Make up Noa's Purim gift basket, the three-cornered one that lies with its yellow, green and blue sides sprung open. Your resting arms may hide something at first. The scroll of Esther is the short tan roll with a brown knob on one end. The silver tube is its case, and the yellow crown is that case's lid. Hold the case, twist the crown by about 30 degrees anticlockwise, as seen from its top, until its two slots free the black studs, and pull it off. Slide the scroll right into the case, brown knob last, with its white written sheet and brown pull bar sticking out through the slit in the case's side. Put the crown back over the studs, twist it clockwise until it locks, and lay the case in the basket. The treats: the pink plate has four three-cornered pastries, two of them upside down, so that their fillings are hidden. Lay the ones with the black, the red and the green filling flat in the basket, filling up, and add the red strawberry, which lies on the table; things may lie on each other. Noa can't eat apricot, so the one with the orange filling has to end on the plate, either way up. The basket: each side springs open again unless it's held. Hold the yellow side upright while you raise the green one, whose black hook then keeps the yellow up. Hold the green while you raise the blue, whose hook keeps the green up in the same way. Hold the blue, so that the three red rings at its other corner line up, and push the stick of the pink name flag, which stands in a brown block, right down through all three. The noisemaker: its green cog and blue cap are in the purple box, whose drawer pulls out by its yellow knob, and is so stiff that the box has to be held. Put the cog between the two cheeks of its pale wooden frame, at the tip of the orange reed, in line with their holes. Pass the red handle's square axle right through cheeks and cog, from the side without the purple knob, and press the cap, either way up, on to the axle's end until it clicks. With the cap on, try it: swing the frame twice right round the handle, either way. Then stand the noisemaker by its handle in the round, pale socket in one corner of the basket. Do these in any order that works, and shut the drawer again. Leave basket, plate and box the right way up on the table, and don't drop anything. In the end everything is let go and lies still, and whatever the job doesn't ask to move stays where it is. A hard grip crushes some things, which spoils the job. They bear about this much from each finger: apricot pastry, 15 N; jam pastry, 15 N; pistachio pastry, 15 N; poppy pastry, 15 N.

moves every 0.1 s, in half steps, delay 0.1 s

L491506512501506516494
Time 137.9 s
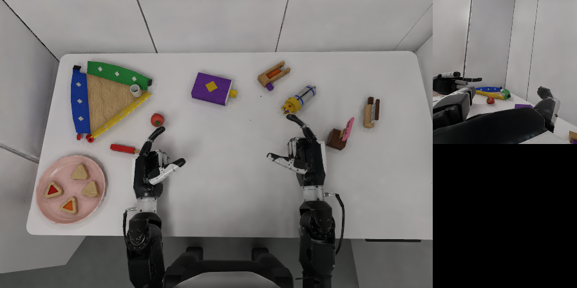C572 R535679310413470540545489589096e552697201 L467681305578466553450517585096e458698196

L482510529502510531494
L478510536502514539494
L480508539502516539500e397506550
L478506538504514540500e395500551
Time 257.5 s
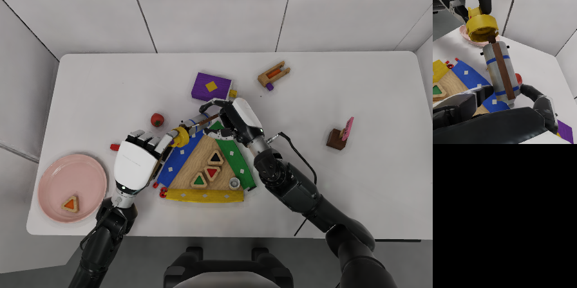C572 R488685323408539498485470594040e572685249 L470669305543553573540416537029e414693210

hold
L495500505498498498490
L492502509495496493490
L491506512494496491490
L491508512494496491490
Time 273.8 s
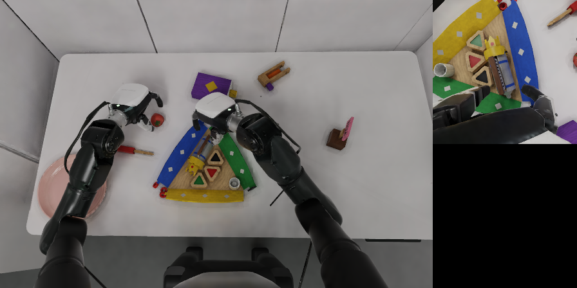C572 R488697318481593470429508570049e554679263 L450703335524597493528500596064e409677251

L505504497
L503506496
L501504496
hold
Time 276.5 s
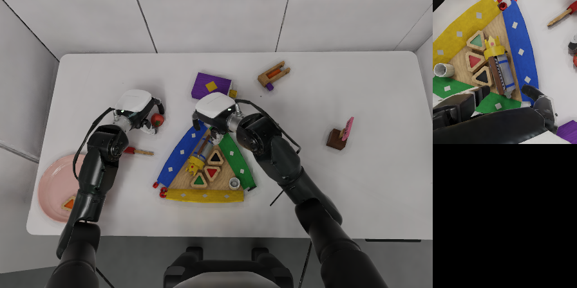C572 R488697318481593470429508570049e554679263 L451711335524597492528501596048e416683248

L500500500500500500492
L500500500500500500492
L500500500500500500492
L500500500500500500492
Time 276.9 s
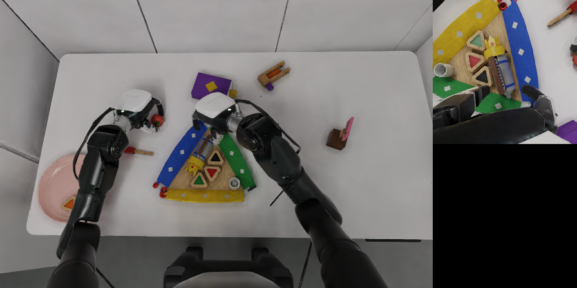C572 R488697318481593470429508570049e554679263 L451711335524597492528501596037e416683248

L500500500500500500492
L500500500500500500495
L500500500500500500495
L500500500500500500506
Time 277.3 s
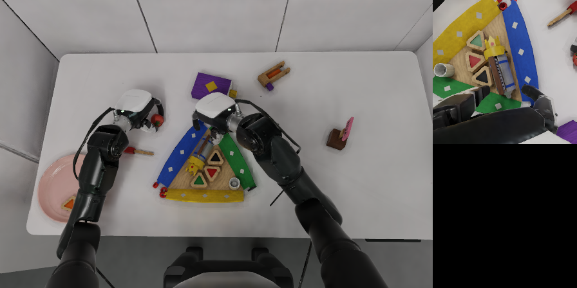C572 R488697318481593470429508570049e554679263 L451711335524597492528501596036e416683248

hold
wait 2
R543498507500502502500 L501460506504500499500
R589498513499502504500 L499422512509500498500
R618500523501506504500 L520418492504508499500
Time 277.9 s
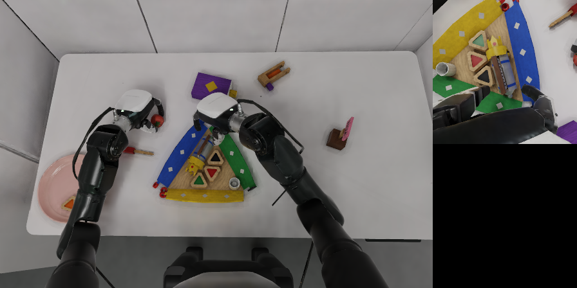C572 R491696318479593469428507569049e557679262 L451709335524597492529501596036e416683249

R623504526501508504500 L533434468498516502500
R608504521499506504500e592484489 L559450445495528503500
R600504521500508502500e590476492 L572454438499536506500
R594506520500508498500 L579454435501538504500
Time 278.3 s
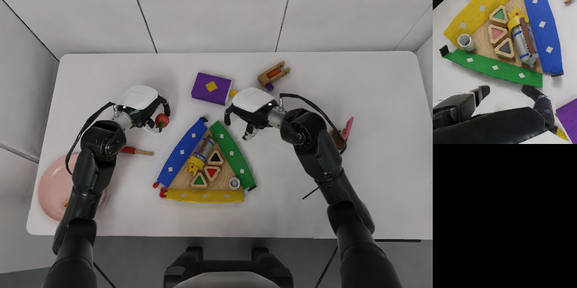C572 R512696321474592470430504571049e572678260 L459697327523596487541502591036e414680251

R583508513 L579452435501538504500
R567504512500504502500 L579454435499536504500
R559500512 L581454437500536502500
R547500510e546478495 L583452436500536502500e495460544
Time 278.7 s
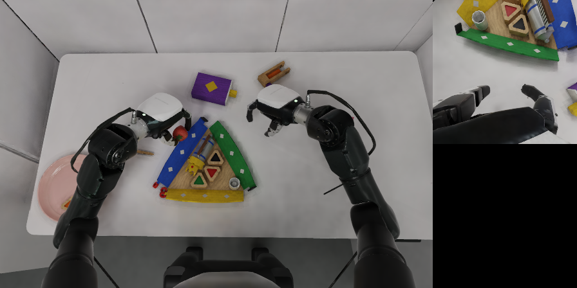C572 R526697324474592470431504572049e583675258 L474689314516597481563505578036e415678255

R540500506e542478497 L581454435500536502500e493450552
R526502503 L565472442503532505500
R510500502 L558488447504526503500
L552518448502518498500e502500500
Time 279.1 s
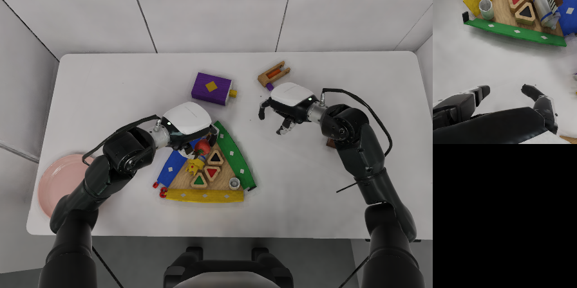C572 R533697325473592470433504574049e589672257 L488682302511597477579505562036e416673262

L546540448503514495500e496516481
L526556456500508498500
L514564464496504499500
Re512490502 L512560472
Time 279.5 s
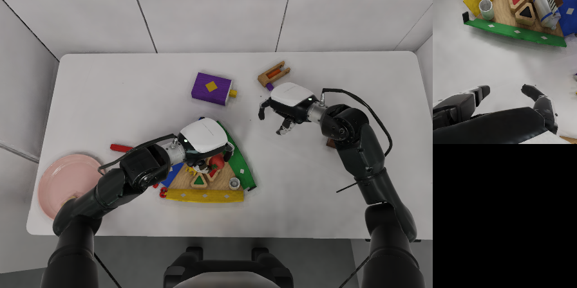C572 R533697325473592470432504574049e589672257 L496688294512597479583502555036e417676259

Re512490502 L511556478498502498500
R504500501 L508546483
L505538487
L504522493
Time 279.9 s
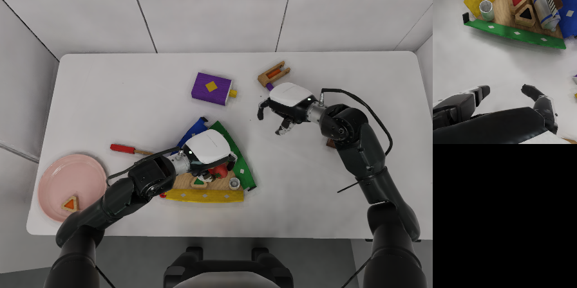C572 R532697324473592470432504573049e590671257 L498697291513597479584501554036e417681253

L503510495
L502504498
hold
hold
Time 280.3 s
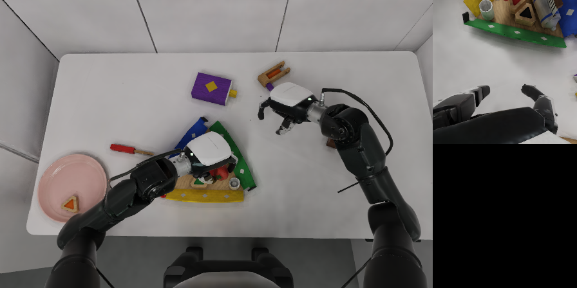C572 R532697325473592470432504573049e590671257 L498698291513597478584501554036e417681252

hold
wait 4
L498512500
L496520499
L495526497
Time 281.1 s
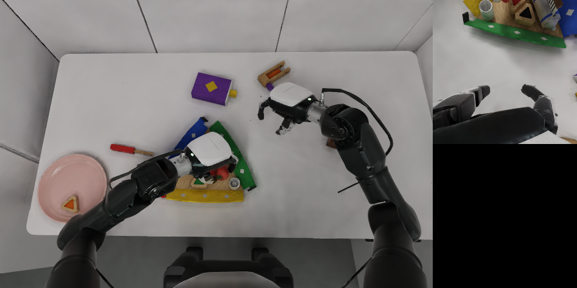C572 R532697325473592470432504573049e591671257 L499700291513597479584500554036e417682251

L495522497
L495514497
L496512499
L498514502
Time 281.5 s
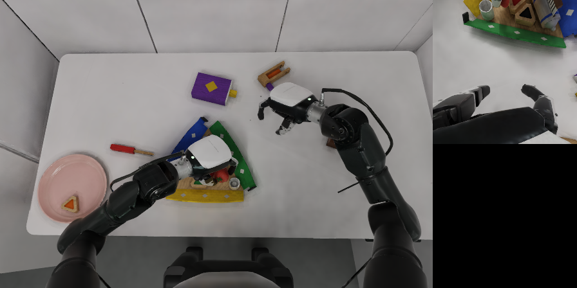C572 R532697325473592470432504573049e591671257 L499703290513597478584501554036e417683249

L498518502
L498518500500502500500
L498512500
L498506500500500500521e506508491
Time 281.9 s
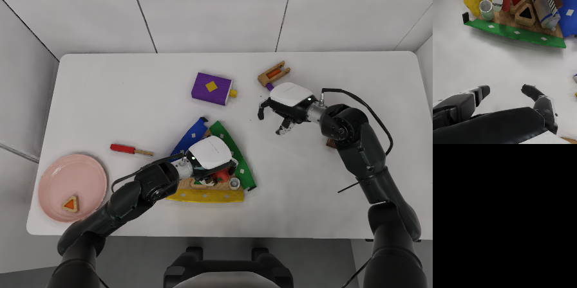C572 R532697325473592470432504573049e591671257 L499706290513597478585500553036e417684248

L498502500500500500521e506508493
L498500500500498500509
hold
hold
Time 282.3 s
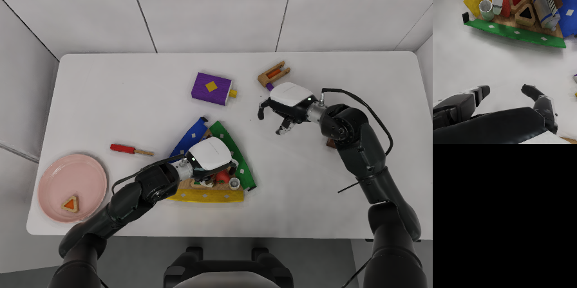C572 R532697325473592470432504573049e591671257 L498707290513597479585500553045e418684247

hold
hold
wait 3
R479502492511490504491 L498456500498500498495
R459504481523478505491 L498412500499498496495
